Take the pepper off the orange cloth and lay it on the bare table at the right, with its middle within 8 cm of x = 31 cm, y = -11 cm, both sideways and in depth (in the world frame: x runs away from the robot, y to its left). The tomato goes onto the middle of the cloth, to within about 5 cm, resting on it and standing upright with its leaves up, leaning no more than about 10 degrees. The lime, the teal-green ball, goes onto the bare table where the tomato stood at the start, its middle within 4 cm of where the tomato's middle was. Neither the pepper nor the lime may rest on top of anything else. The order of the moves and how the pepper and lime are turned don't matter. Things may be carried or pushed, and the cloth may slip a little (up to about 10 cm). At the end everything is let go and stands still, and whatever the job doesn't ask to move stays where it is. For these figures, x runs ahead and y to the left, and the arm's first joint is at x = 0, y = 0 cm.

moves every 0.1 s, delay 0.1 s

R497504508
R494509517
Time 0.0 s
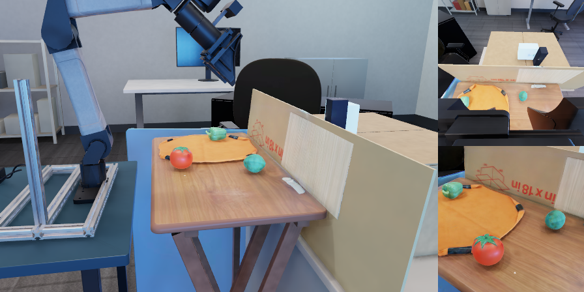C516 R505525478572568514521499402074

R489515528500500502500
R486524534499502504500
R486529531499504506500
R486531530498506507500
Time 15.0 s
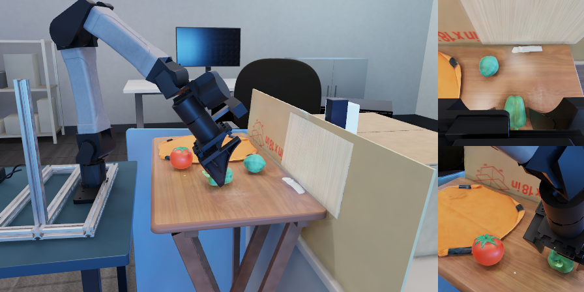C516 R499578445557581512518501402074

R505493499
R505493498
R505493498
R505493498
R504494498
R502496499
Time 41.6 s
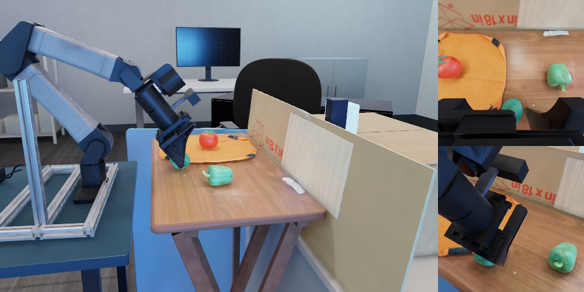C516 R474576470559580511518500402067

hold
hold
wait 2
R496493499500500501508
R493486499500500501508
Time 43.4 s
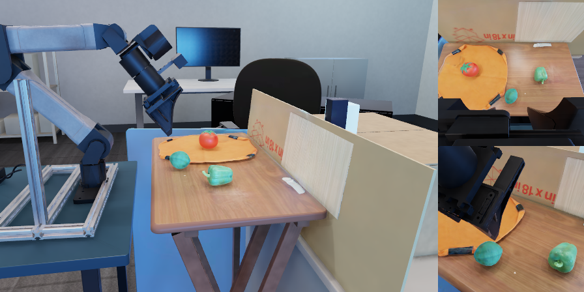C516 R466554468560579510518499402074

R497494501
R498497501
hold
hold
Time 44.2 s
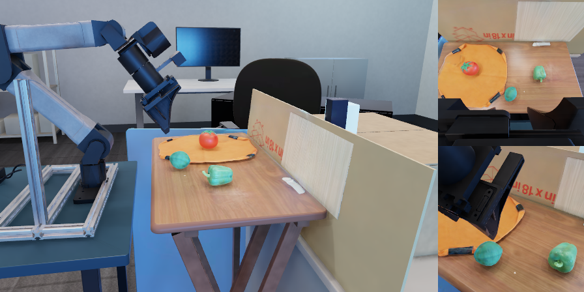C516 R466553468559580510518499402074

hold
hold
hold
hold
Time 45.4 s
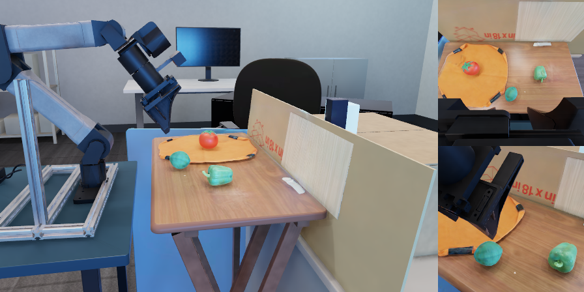C516 R466553468559580511519500402074

done
